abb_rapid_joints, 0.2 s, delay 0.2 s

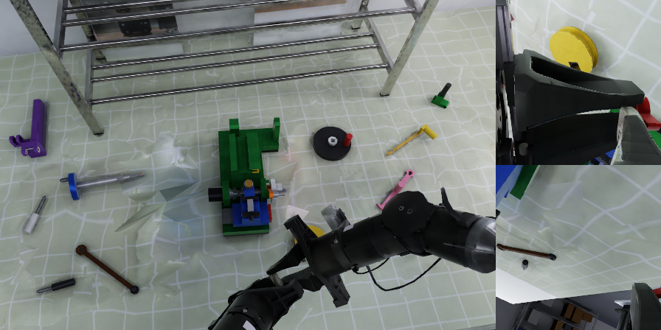R joints 30 96 -45 70 42 32, 213 -9 80, -7 73 -68, -83 -42 -36, 17. L joints -68 83 -37 65 23 34, 197 13 91, 52 -39 -76, -19 81 -55, 23. Camera 92 59 676, 47 -7 -88, -14 -99 0
T_ROB_R: MoveAbsJ [30.4,95.7,-44.6,70.4,42.1,32.0], vmax, fine, tool0;
T_ROB_R: g_MoveTo 17.0;
T_ROB_L: MoveAbsJ [-67.5,83.3,-37.4,64.6,23.3,33.9], vmax, fine, tool0;
T_ROB_L: g_MoveTo 23.0;

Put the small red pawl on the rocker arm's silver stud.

T_ROB_R: g_MoveTo 0.0;
T_ROB_L: MoveAbsJ [-67.5,83.3,-37.6,64.6,23.3,33.9], vmax, fine, tool0;
T_ROB_L: g_MoveTo 0.0;
